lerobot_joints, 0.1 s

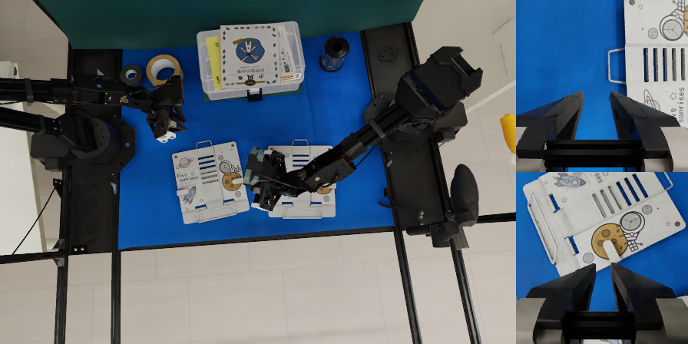R joints 31 16 12 -48 41 80, -166 13 127, 19 64 -75, 95 -30 -2, 13. L joints 13 -24 60 -23 29 24, 24 197 99, -8 -49 -87, -99 -8 14, 25. Camera -318 -2 941, 21 -1 -98, -8 -100 0
{"right_j1.pos": 31.0, "right_j2.pos": 16.4, "right_j3.pos": 12.2, "right_j4.pos": -47.8, "right_j5.pos": 40.6, "right_j6.pos": 80.2, "right_grip.pos": 21, "left_j1.pos": 13.4, "left_j2.pos": -24.2, "left_j3.pos": 59.8, "left_j4.pos": -23.3, "left_j5.pos": 28.5, "left_j6.pos": 24.1, "left_grip.pos": 40}

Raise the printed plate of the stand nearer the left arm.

{"right_j1.pos": 35.1, "right_j2.pos": 23.6, "right_j3.pos": 5.0, "right_j4.pos": -52.4, "right_j5.pos": 47.2, "right_j6.pos": 90.1, "right_grip.pos": 20, "left_j1.pos": 15.4, "left_j2.pos": -20.6, "left_j3.pos": 57.8, "left_j4.pos": -26.8, "left_j5.pos": 33.8, "left_j6.pos": 27.9, "left_grip.pos": 39}
